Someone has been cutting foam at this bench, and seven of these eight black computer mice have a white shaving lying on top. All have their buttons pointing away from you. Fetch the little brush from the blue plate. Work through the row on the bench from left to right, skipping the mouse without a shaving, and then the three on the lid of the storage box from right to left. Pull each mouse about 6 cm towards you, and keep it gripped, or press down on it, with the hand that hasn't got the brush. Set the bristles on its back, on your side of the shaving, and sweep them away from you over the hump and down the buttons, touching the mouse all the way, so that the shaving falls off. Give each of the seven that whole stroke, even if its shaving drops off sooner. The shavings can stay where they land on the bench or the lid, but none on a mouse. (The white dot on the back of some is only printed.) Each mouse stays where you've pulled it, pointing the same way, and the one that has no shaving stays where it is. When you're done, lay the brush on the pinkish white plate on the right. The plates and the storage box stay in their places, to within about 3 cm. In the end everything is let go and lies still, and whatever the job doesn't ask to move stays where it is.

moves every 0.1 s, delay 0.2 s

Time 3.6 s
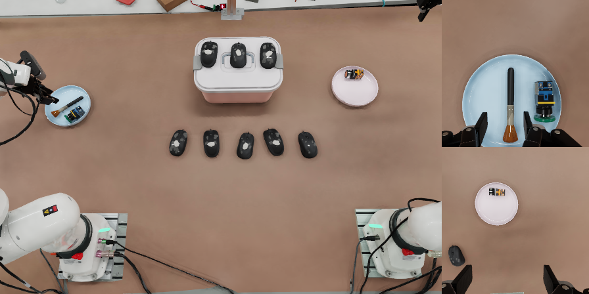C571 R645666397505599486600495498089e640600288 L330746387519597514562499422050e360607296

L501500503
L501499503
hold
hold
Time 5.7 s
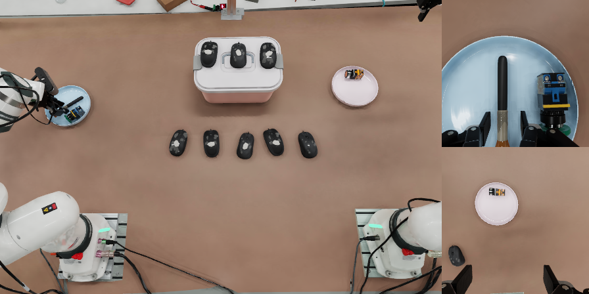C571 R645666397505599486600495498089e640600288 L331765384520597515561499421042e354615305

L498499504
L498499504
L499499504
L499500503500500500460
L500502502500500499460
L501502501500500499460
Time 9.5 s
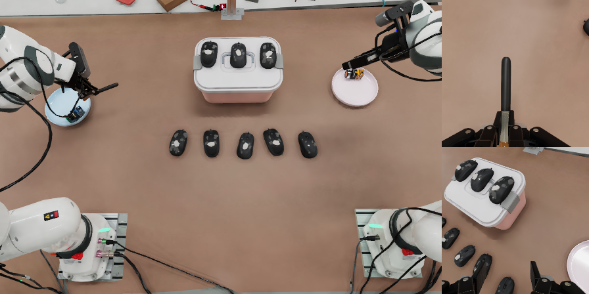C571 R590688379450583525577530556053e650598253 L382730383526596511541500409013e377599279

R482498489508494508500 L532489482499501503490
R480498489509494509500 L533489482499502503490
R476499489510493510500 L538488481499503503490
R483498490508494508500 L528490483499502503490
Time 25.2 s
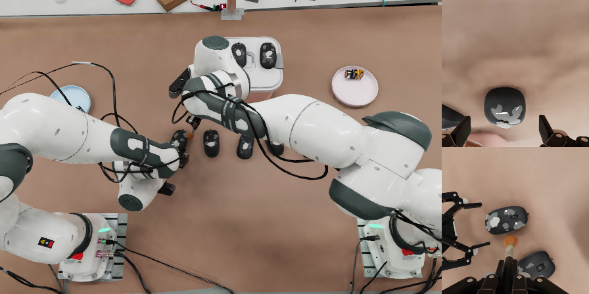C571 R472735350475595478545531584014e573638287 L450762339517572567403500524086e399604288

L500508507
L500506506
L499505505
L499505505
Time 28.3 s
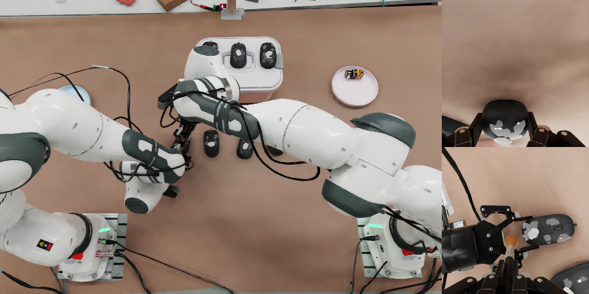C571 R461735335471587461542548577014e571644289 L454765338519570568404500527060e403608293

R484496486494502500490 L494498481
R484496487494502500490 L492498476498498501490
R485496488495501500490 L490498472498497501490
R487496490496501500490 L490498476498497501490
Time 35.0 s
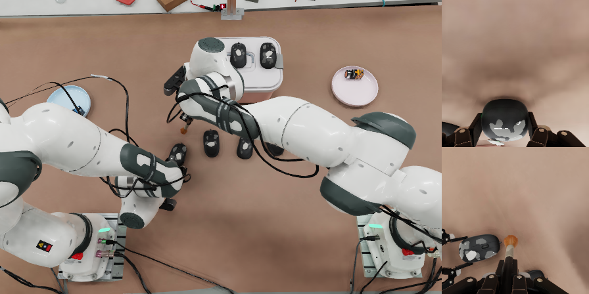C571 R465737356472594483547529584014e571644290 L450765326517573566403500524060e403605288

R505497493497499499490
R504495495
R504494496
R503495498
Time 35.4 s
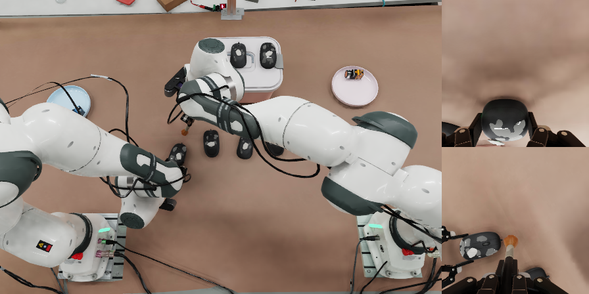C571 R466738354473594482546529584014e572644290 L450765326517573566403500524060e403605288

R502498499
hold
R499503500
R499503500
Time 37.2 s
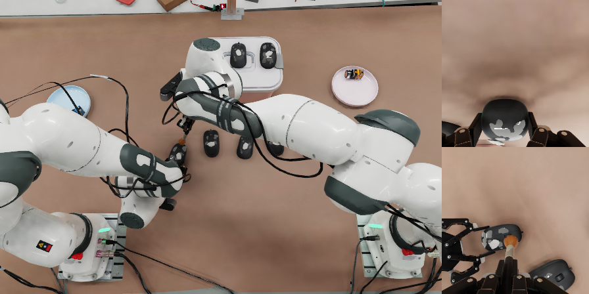C571 R463734343473592471546539580014e572643290 L450764326517573567403501524060e403605287

R479504474489501504490
R479508477490501503490
R484510477493501503490
R489510478495501502490
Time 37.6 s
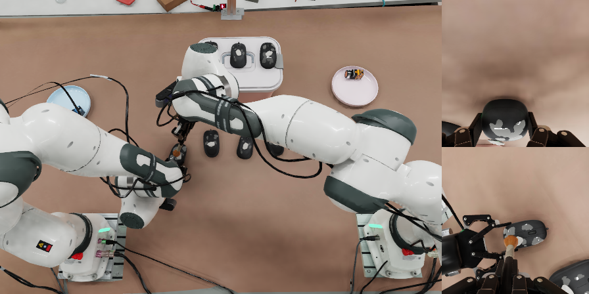C571 R460734334472588461545548575014e572644291 L450764326517573567403501524060e403605287

R491512483496501502490
R491513486497502502490
R491516491498502502490
R491518494499502503490
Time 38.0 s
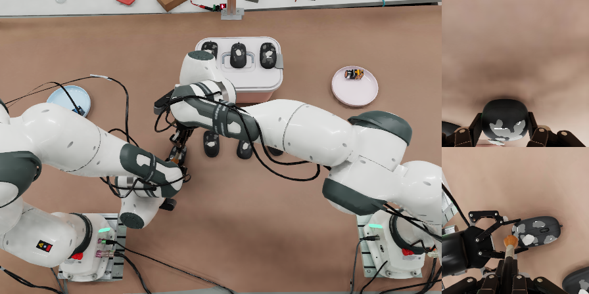C571 R459737328472586458544551574014e571645290 L450764326517573567403500524060e403605287

R491516497499502503490
R491513499499502503490
R492509500500501503490
R492507502500501503490
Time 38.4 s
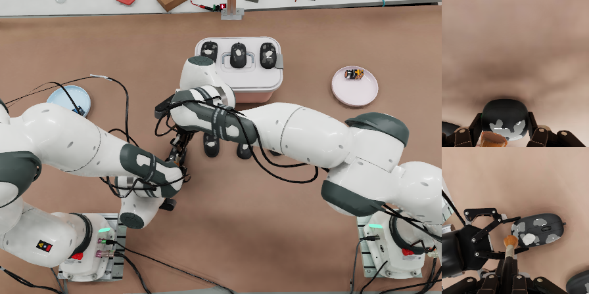C571 R459740327473586457545551573014e570646290 L450764326517573566403500524060e403605287

R495505505500501503490
R497504508501501503490
R501504514502501503490
R504503519503501503490
R505503525506501503490
R507504529508501502490
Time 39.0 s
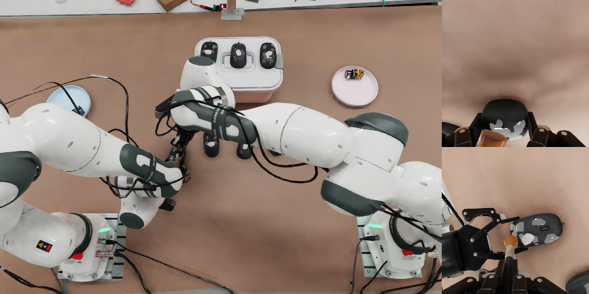C571 R459740328472586457545551573014e570646290 L450765326517573566403500524060e403605287

R508507532511502501490
R509511533514502500490
R511515532515501499490
R511518529516500498490e500494492 L502500499
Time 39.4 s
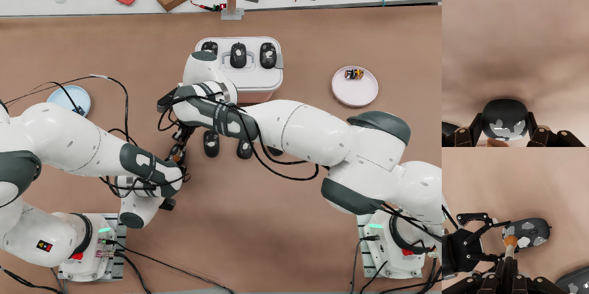C571 R460739335471588463546547576014e571645290 L450765326516573566403500523060e403605288

R512519526514499498490 L502499500
R512519525512499498490 L502499501
R511520523509500499490 L502499501
R511519523506499499490 L502499501
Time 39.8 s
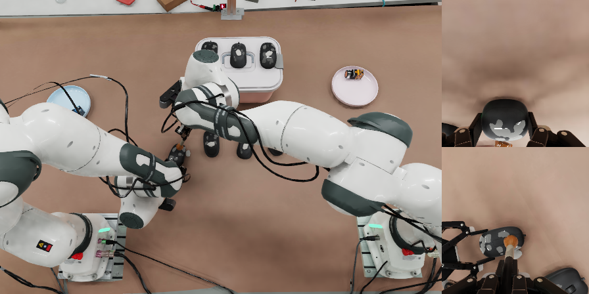C571 R462742344472593476547535581014e571645290 L450765325516573566403500523060e403605287

R510512522504499500490 L502499501
R508506523503499500490
R510494521503499501490
R513484517 L499502500
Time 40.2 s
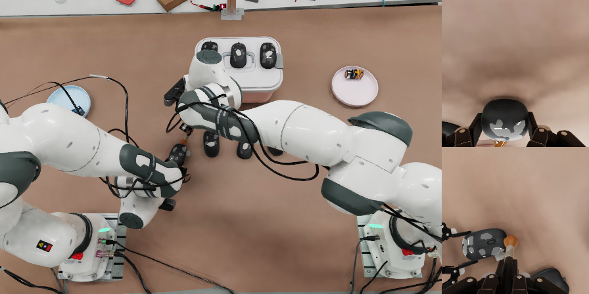C571 R466745350473594479548532582014e571645291 L450764326517573567403501524060e403605287

R513476510 L499503499
R513471503 L498503499
R512476498 L498503499
R510484495 L498503499
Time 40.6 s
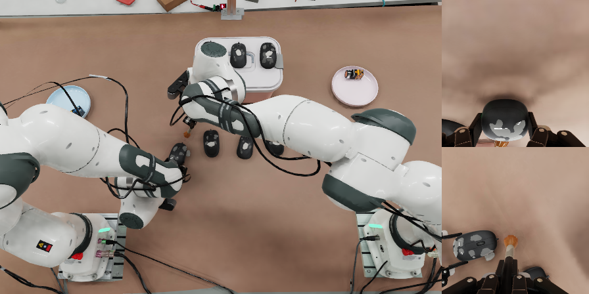C571 R468741355472594482548530583014e572643291 L451764326517572567403501524060e403605287

R508492494 L498503499
R507498494 L498503499
R506500495 L498503499
R505499495 L498503499
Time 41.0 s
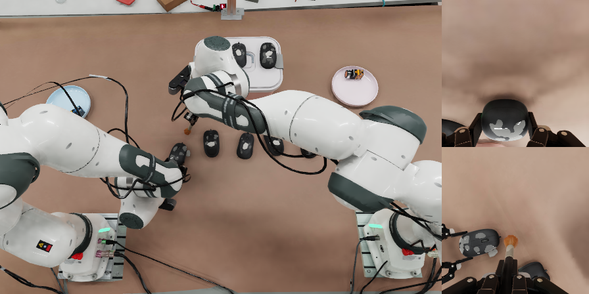C571 R469737355472594482548530582014e574640291 L451764326517572567403501524060e403605287

R504497497 L498503499
R502496498 L498503499
R501496499 L499503499
R501498499 L499502500
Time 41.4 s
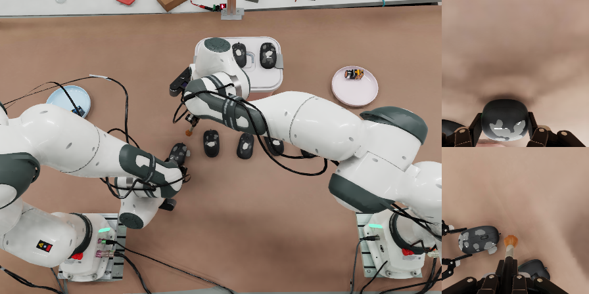C571 R470738354473594482547530583014e574639290 L451764326517573567403501524060e403605287

hold
hold
hold
hold
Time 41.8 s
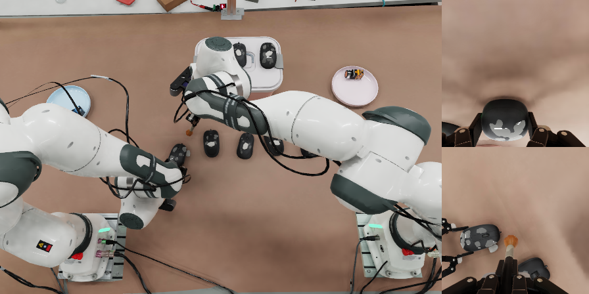C571 R471737354473594481547530583014e574638290 L450765325517573566403501524060e403605287

R498501500
R498500501
R498500501
R498500501
R498500501
R501497501500499499490 L501499501500500500526
R504494501500498499490 L501499501500500501526
R511489502499495497490 L500491500500500501526
R516484503500493496490 L500483499500500501521
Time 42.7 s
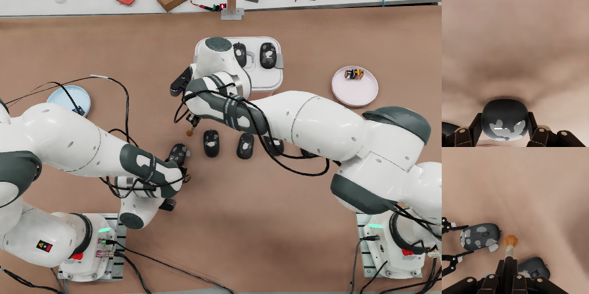C571 R471737354473594481546530583014e574638290 L450765326517573567403501524065e403605287

R523482504500491494490 L501469497500499501509
R527482504500489493490 L503454497
R520488504500491494490 L503457498
R522492504500490494490 L511459502503500500500
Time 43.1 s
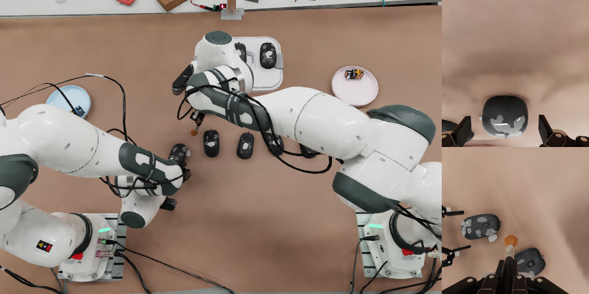C571 R477733354480595478541529587014e575637290 L451762325514575565402501520086e401603283

R525496505500488493490 L515465504503497501500
R526499505500488492490 L525478505502493502500
R524499506500489493490 L537487507501492502500
R521499506500491494490 L543495510501492502500
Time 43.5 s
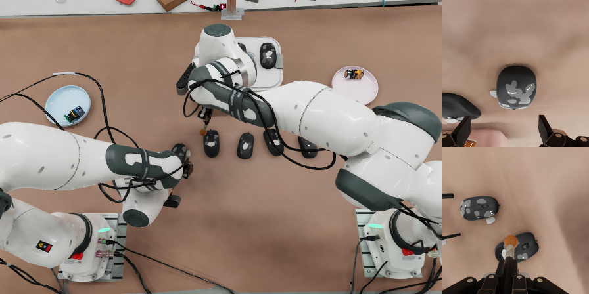C571 R484731354488596475533527590014e577636291 L455751327512573567401502515086e398600273

R518500506500491495490 L546502511499491502500
R517501506500492495490 L544509510498490503500
R515502505501493495490 L542513509497491503500
R511502506501495496490 L532513506497494503500
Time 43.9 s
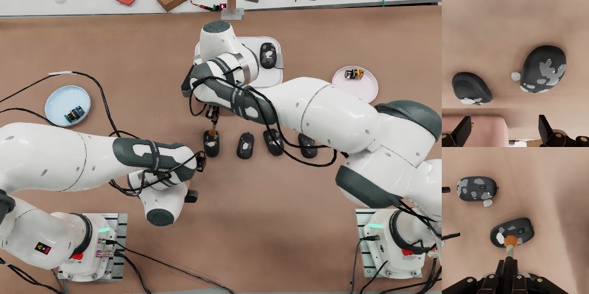C571 R491731354496596473526527593014e577636292 L468747331505571571400502505086e401601276

R509502505501496497490 L528512504497495503500
R509502505501496497490 L523509503497496503500
R509503506501496497490 L521505503498497502500
R508503506501497497490 L519503503499497502500
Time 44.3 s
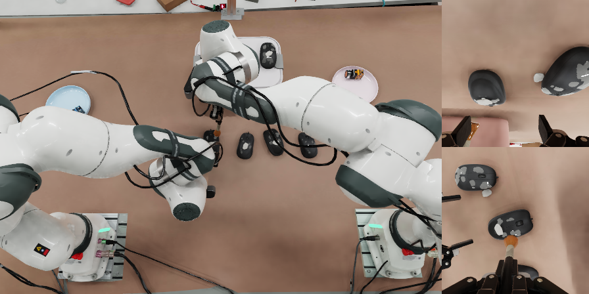C571 R493732354499596473523527594014e577636292 L476750333499572570400502497086e407606285

R507503506501497498490 L516502503499498502500
R506503506501498498490 L512502501499499503500
R506504506501498498490 L511502501499499503500
R507504505501498498490 L510502501499499503500
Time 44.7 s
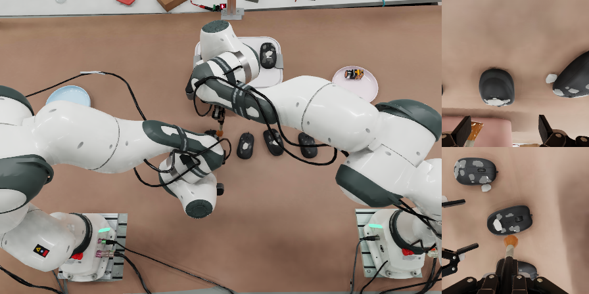C571 R495732354501596473521526594014e577635292 L481750335498572569400503494086e410608288

R507505505501498498490 L511502502499499503500
R508505505501498498490 L511503501498500503500
R507505505501498498490 L509503501498500503500
R505504504 L506503500498501503500
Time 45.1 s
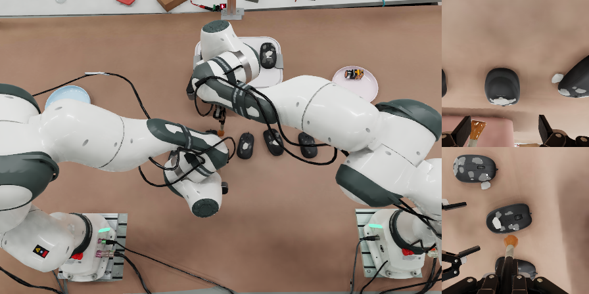C571 R496732354502596473520526594014e577635293 L483750335496572569400503492086e411609289

R504503504 L503502500499501503500
R504503504 L502502500
R504503504
R502503504
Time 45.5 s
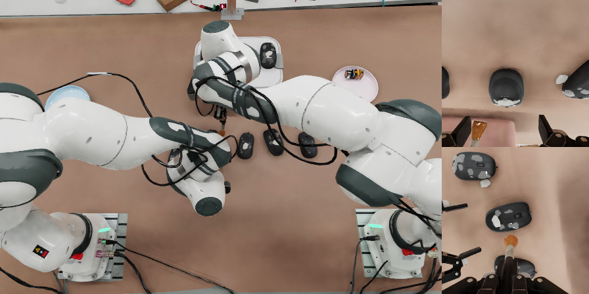C571 R497733355503596473520526595014e577635293 L484750335496572569400502492086e412610290

R501503502 L502501499
R500502501
R499502500
R498502500
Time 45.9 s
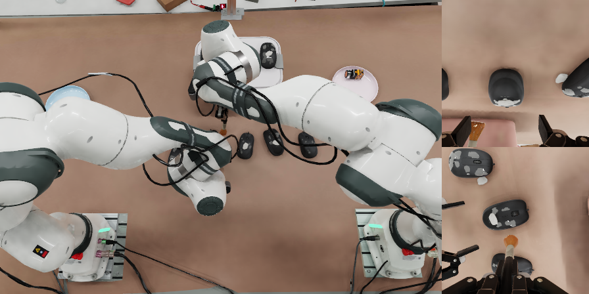C571 R498733355504596474519525595014e577636293 L485750336495572569400500492086e412611291

R498502500
R498501501
R499501502
R499500502
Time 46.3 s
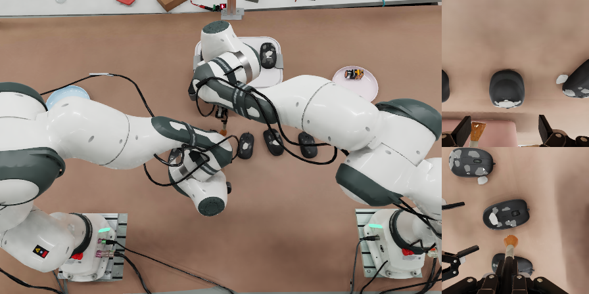C571 R498733355504596473519526595014e577636293 L485751335495573569400500493086e412611291

R498500502
R498500501
R498500501
R498500501 L498505502
R498500501 L498511504
R498500501 L498522507500501499500
L499532510500502499500
L501536513501503498500
L503537513501502497500
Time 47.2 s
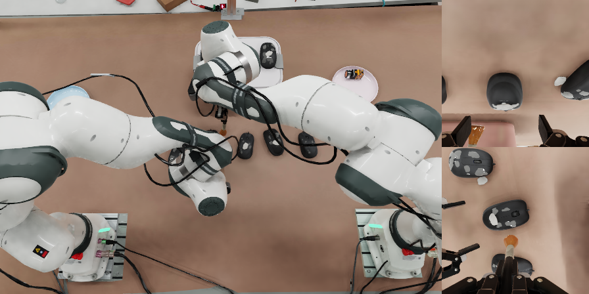C571 R497733355504596473519525595014e577636293 L484753336494573568400498493086e413613293

L505530510501501497500
L506523508501501497500
L507514506502501497500
L507508506503502496500
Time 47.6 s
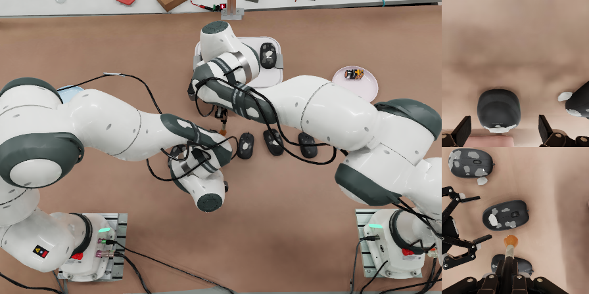C571 R497733355504596473519525595014e577636293 L483763338493574567400497494086e416617299

L507504505503502496500
L506502504503502496500
L505501503503501497500
L505501503503501497500
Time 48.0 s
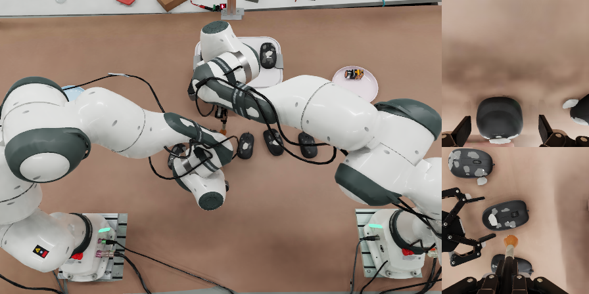C571 R497733355504596473519525595014e577636293 L483764339494574567400497494086e417619301

L505502503503501497500
L504502502502501497500
L503503501501501498460
L501503500501501499460
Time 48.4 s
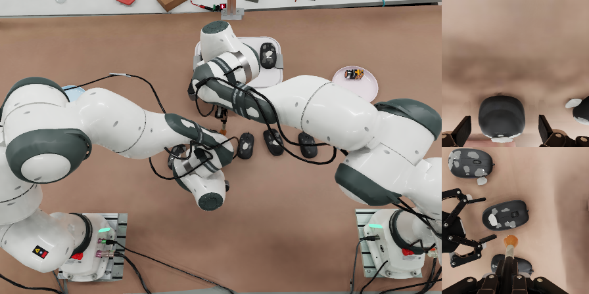C571 R497733355504596473519525595014e577636293 L484764340495573569400499494086e417620301

L500502500500500499460
L500501500500500500460
R498499495 L499501500499500500460
R495498490498500500490 L499501500499500500460
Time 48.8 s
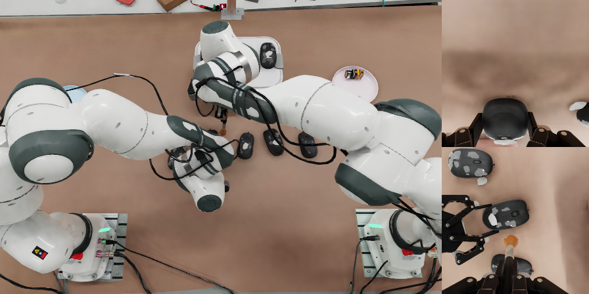C571 R497733355504596473519525595014e577636293 L484765340497572569400500495060e418620300

R488497479495501500490 L499500496499500500460
R483495470491501499490 L499500491
R478497460487501499490 L499500482
R475500457484501499490 L499500473
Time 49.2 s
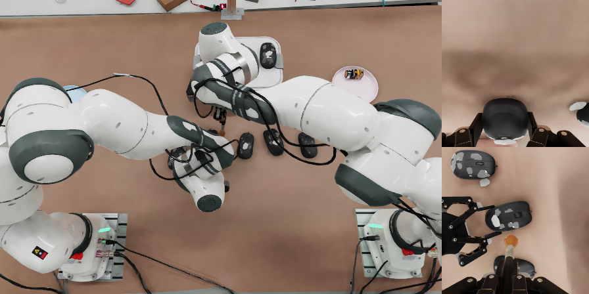C571 R495733352505596471519527594014e577637293 L484765340497572569400500495060e418620300

R479502467486501500490 L498500473
R480505470487502500490 L495500466
R480505470487502500490 L492500462
R481504470488502500490 L489501462
